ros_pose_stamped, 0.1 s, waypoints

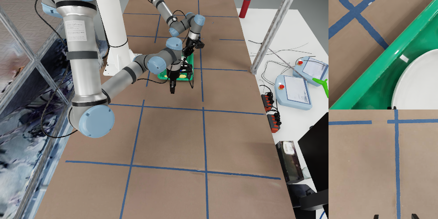R 404 -371 160, 0 -1 -100, 0 -100 1, 47. L 473 69 30, -26 -26 -93, -66 -66 37, 3. Camera 435 -1116 982, -7 58 -81, 100 9 -2
right_pose: {position: {x: 0.4036, y: -0.3712, z: 0.1597}, orientation: {x: 1.000, y: -0.002, z: 0.000, w: 0.004}}
right_gripper: {position: 0.0466}
left_pose: {position: {x: 0.4727, y: 0.0689, z: 0.0296}, orientation: {x: 0.908, y: -0.374, z: -0.071, w: 0.172}}
left_gripper: {position: 0.0027}

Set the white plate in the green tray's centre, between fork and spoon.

right_pose: {position: {x: 0.4036, y: -0.3711, z: 0.1598}, orientation: {x: 1.000, y: -0.002, z: 0.000, w: 0.004}}
right_gripper: {position: 0.0455}
left_pose: {position: {x: 0.4738, y: 0.0703, z: 0.0315}, orientation: {x: 0.908, y: -0.374, z: -0.072, w: 0.175}}
left_gripper: {position: 0.0243}
